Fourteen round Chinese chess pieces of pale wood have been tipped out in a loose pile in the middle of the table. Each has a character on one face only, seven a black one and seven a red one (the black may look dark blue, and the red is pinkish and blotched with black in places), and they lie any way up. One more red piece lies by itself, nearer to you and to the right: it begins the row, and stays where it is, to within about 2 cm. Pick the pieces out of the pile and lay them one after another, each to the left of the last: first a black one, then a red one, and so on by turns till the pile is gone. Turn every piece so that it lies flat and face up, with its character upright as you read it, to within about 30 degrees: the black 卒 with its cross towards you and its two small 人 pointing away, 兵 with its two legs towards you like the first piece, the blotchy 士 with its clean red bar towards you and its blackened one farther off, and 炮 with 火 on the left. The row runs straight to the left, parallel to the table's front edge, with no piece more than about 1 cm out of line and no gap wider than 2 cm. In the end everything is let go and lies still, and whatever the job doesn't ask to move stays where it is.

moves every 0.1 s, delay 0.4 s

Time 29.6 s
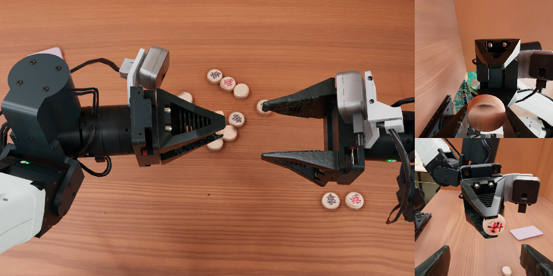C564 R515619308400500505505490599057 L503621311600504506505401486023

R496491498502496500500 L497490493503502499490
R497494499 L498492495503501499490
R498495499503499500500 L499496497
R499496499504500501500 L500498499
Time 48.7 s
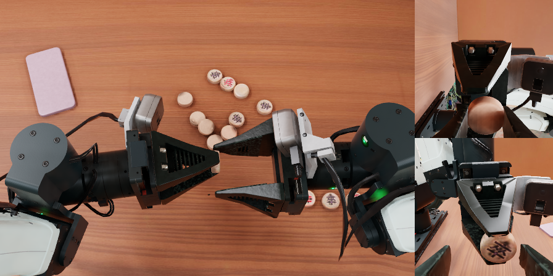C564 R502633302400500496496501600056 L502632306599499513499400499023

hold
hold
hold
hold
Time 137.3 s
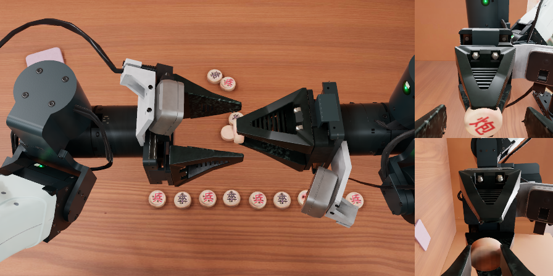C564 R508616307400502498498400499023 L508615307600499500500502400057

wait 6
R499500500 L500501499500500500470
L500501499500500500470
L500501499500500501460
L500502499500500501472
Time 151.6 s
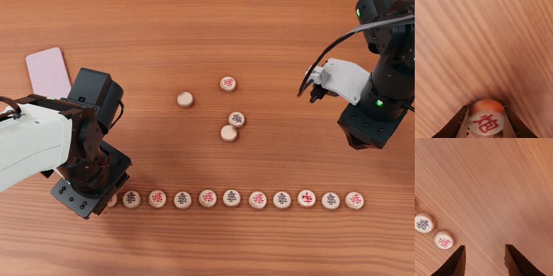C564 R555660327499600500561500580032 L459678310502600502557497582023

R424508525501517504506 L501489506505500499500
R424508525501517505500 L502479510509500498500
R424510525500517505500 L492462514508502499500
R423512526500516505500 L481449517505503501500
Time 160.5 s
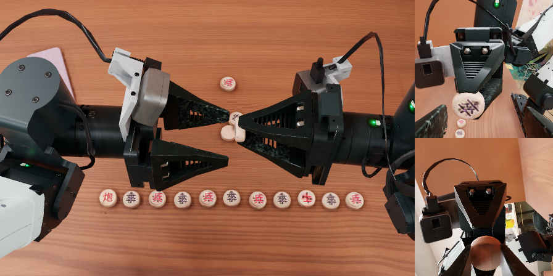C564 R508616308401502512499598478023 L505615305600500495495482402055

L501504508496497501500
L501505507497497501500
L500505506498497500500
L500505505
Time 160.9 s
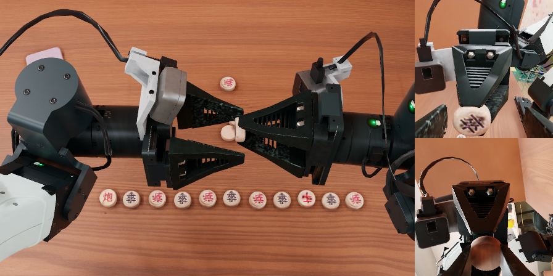C564 R508616308401502512499598478023 L508615306600500497497481402055

L500504503
L500503501
L500502500
L500502500
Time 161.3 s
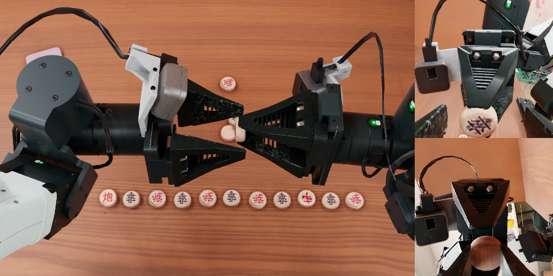C564 R508616308401502512499598478023 L509615307600500499499480402055

L500502499
L500502499
L500502499
hold
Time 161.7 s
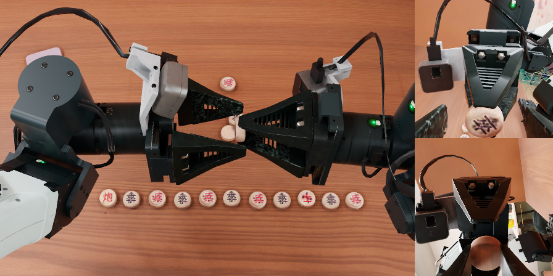C564 R508616308401502512499598478023 L509616308600500500500479402055

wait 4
L500501499499501500472
L500502499499501500472
L500502499499501500460
L499501499500500500472
L499501499500500500478
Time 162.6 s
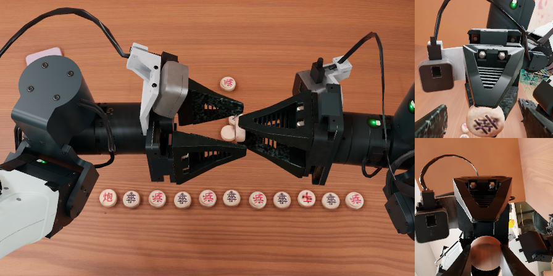C564 R508616308401502512499598478023 L509616308600500500500479402055

L499501499500500500478
R500500500500500500535 L499501499500500500478
R500500500501500500535
R510500499500501500527 L487500499498499501490
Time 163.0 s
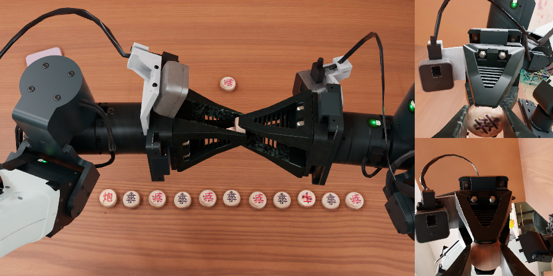C564 R508616308401502512499598478023 L509616308600500500500479402023

R521500498 L475499500497498501490
R530505499498506497500 L461505500486490503490
R532510499496510493500 L453510498476483504490
R532516503499515488500 L453516498470477506490
R532517511504517483500 L456518502469473507490
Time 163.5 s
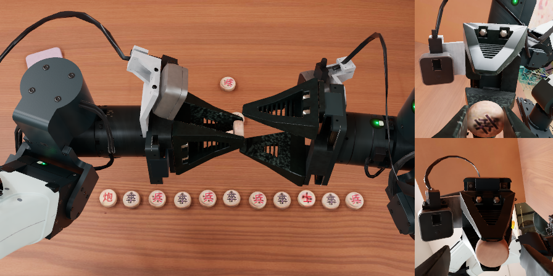C564 R510616308401502514499597477057 L507618308600501501501475403023

R534524523505520471500 L457524507467468511490
R538528533505522459500 L456529511466463514490
R542534538504517447500 L454527516466460518490
R547540542499513439500 L451524520465458521490
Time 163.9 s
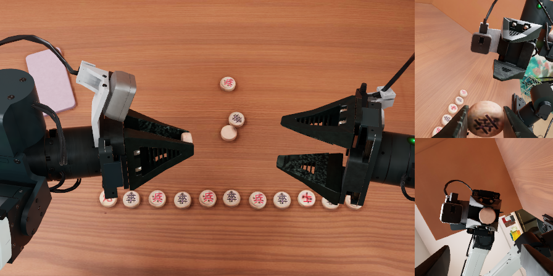C564 R521624307404514526502590457057 L492625308598513518522442422023

R550545542493503435500 L447525521464455524490
R552548539487496434500 L444528520463453526490
R553546537485487439500 L440533518462452529490
R553544536483482444500 L437536516461451532490
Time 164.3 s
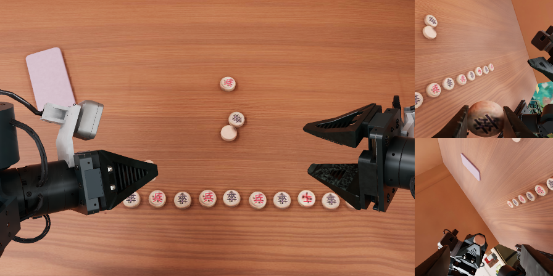C564 R532635311424552538524577441057 L480639306583543536554420473023

R545535530487482457500 L436543514463453535490
R536526525491483468500 L436547512466455538490
R522510517497487481500 L452544508475464533490
R512502514501491489500 L467537506484474528490
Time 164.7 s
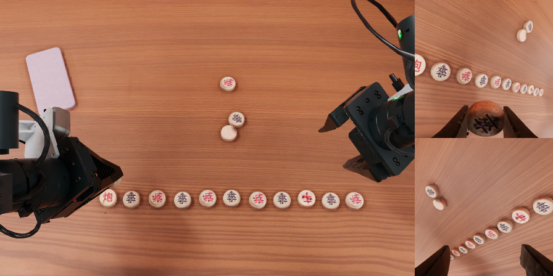C564 R545652319467593514562532428057 L465652308549580535572441535023

R505498510502494494500 L482522508493484517490
R502498508502495496500 L491513509497490509490
R500498508501496497500 L497506510499494504490
R500498508501497497500 L501505509499497501490
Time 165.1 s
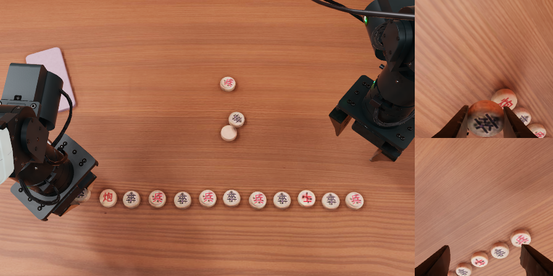C564 R555661324495600498576503435057 L451670308508599507563489577023

R499500506501497498500 L503503510500499500490
R499501503 L504501511501500499490
L504498511
L503498510
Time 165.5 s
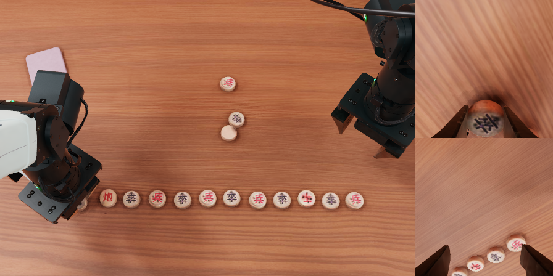C564 R556660326498600499578501437057 L448677307499600499556501583023

L503498509
L503498509
L502498508
L502498508
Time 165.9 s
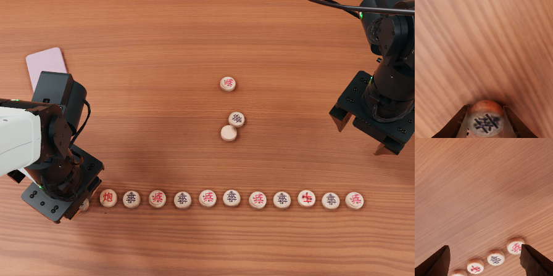C564 R556661326499600499579500439057 L449679308499600498555502583023

L502498507
L502498506
L501498505
L501498503
L500498503
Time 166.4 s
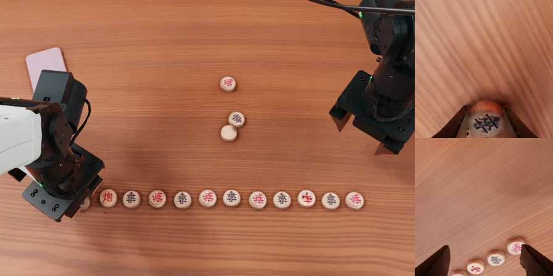C564 R556661326499600499579500439057 L449679308499600499555502583023

L500498502
L500498502
hold
hold
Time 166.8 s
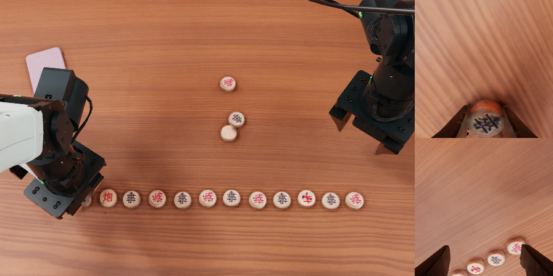C564 R556661326499600499579500439057 L449678309499600499555501583023

hold
hold
L500501499
L500502500
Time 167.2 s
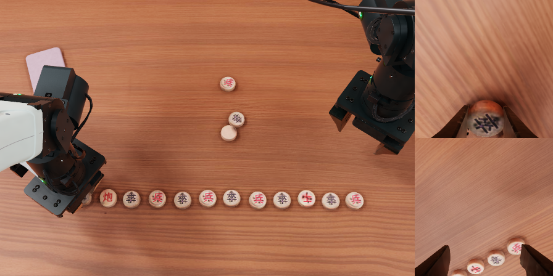C564 R556661326499600499579500439057 L450678310499600500555501583023

L500502499500500500514
L499502499500500500510
L499502498499500500508
L500502498
L500492503504500500500
L500481508509500499500
L510466517509509499500
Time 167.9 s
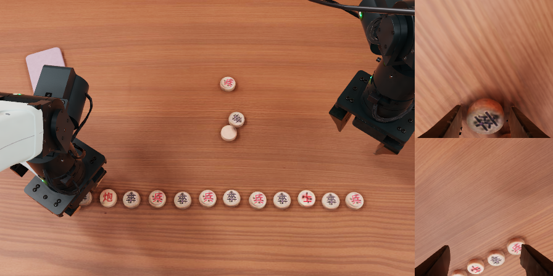C564 R556661326499600499579500439057 L450678310500600500555500583033

L520455523507519499500
L541462540506537500500
L555473553507551500500
L563486556505563502506
L562493553503570503506
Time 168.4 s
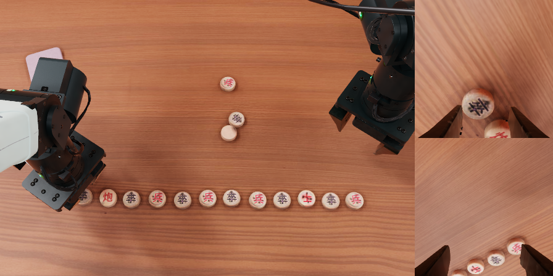C564 R556661326499600499579500439057 L451672313500600505558496581033

L562492552505574504506
L562491554506577504500
L564491554507578504500
L565492556508578504500
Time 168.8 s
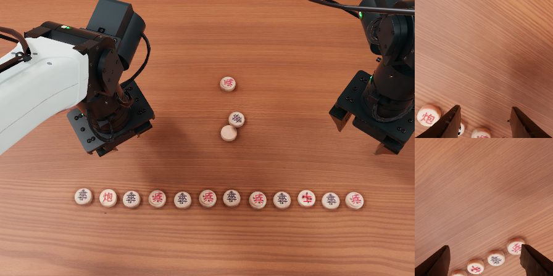C564 R556661326499600499579500439057 L468663328504599511586491550035

L560505552509572503500
L554517547509566503500
L533529528505550503500
L516534513503536502500
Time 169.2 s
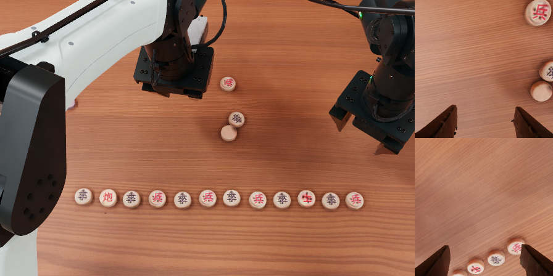C564 R556661326499600499579500439057 L492660349509599511595495470041

L504523503501521501500
L501510500501512500500
L499508496498507501500
L498508495497504501500
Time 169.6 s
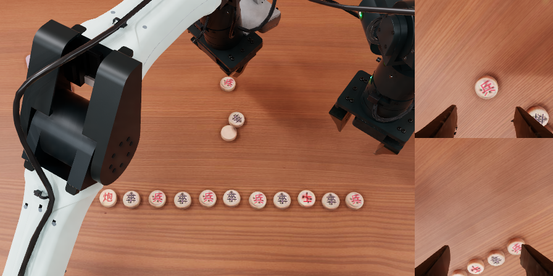C564 R556661326499600499579500439057 L508664363514598513565501424041

L498508495497503501500
L498508496498502500500
L498507497
L498507497
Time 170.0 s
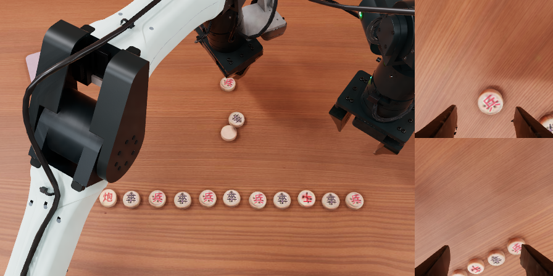C564 R556661326499600499579500439057 L510668364515598514552504415041

L498505498
L498505498
L498504498
L499502500
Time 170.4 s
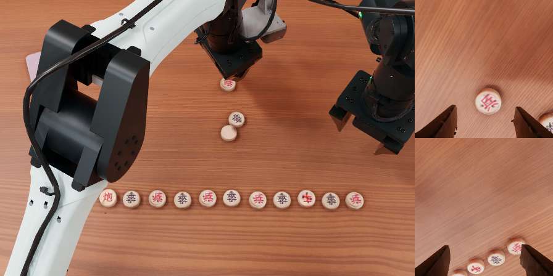C564 R556661326499600499579500439057 L510668364515598512551503414041

hold
hold
hold
hold
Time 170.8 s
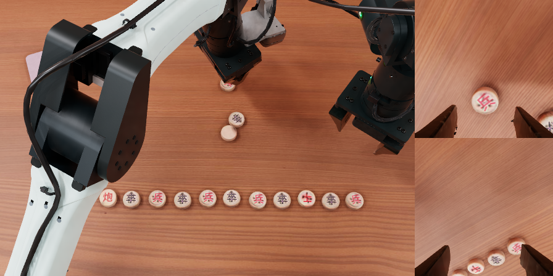C564 R556661326499600499579500439057 L510670363515598511550502414041

hold
L499507501499500501500
L497515501499500503500
L496519500498500504500
L495518499498500504500
L495513500499500504500
L495510501499500504500
L496505502
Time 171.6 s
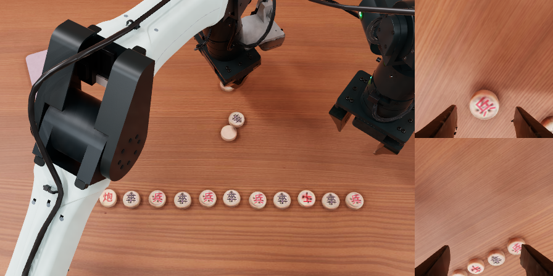C564 R556661326499600499579500439057 L510672363514599510550501413041

L497501503
L498499503
L498499503
L497499503
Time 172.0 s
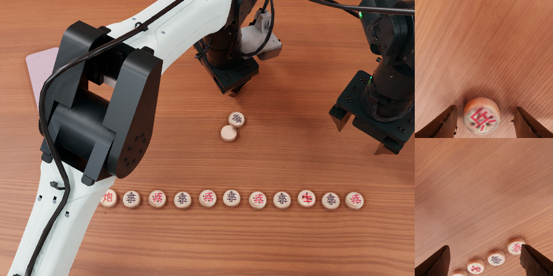C564 R556661326499600499579500439057 L509678362512599506550500414041

L498498503
L499498503
L499498502
L499498502
hold
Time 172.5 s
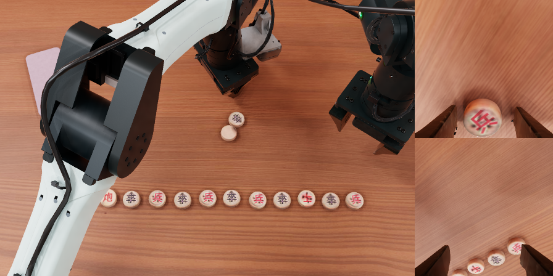C564 R556661326499600499579500439057 L509679362511599506550500414041

hold
hold
hold
hold
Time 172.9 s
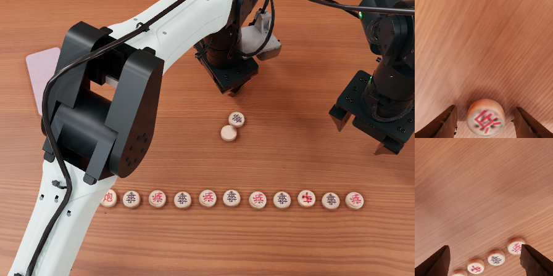C564 R556661326499600499579500439057 L508679362510599507550501414041

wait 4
L501499500500500499473
L501499500500500499473
L501499500500500499473
L500499500500500500477
L502480502504500498478
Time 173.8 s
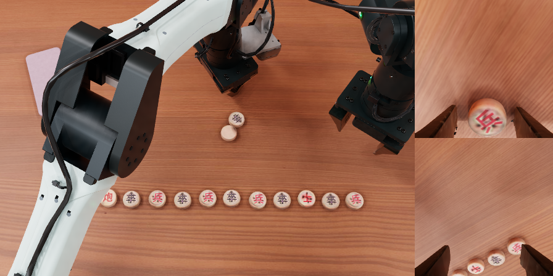C564 R556661326499600499579500439057 L508678363510599507550501413034

L504461506507500496478
L495449498507499496490
L487437492507498496490
L467446475506496497490
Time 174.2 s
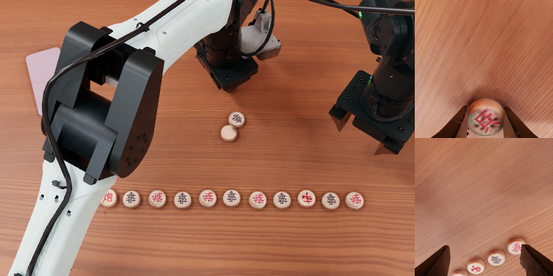C564 R556661326499600499579500439057 L508678363510599507550501413023

L448465462505494498490
L435484452502492499490
L432492449501491500490
L434494448502491500490
L436494449503491500490
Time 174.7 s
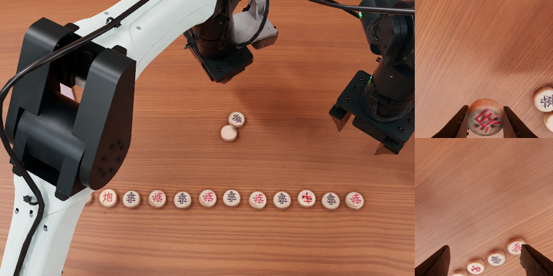C564 R556661326499600499579500439057 L506666360512599512551504414023

L436494449503491500490
L436495449503492500490
L437497448503493500490
L438499448503494500490
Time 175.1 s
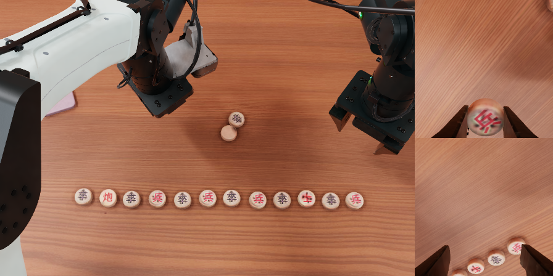C564 R556661326499600499579500439057 L480664342511598514560505420023

L444507450503495500490
L449515452503496499490
L470527465
L489534478501502499490
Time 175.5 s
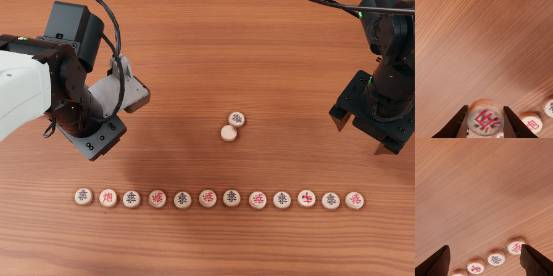C564 R556661326499600499579500439057 L457663326508598516570506429023

L502530486498503499490
L503526485493502498490
L503521486493501498490
L503518488494501498490
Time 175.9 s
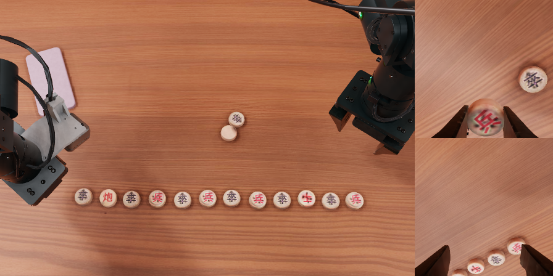C564 R556661326499600499579500439057 L440666315505598520576509435023

L504514489495501498490
L504512489496501497490
L504509491497500498490
L504507492
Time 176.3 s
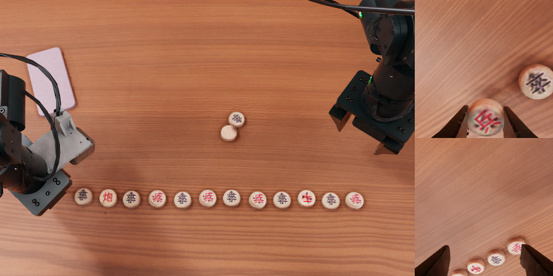C564 R556661326499600499579500439057 L440674313505598516574507433023

L504506492
L503506492
L503506492
L503505493
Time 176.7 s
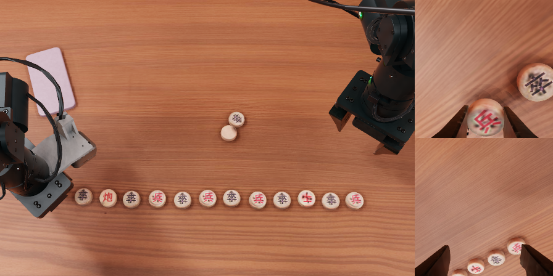C564 R556661326499600499579500439057 L440676312506599514573505432023

L503502496
L502501499
hold
hold
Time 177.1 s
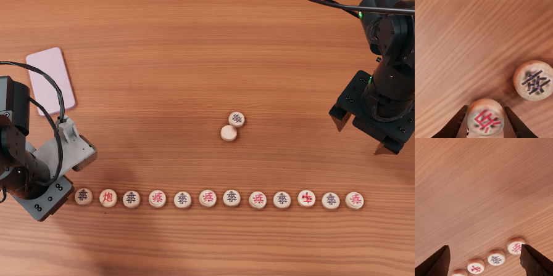C564 R556661326499600499579500439057 L440677311506599513573504432023

hold
hold
hold
hold
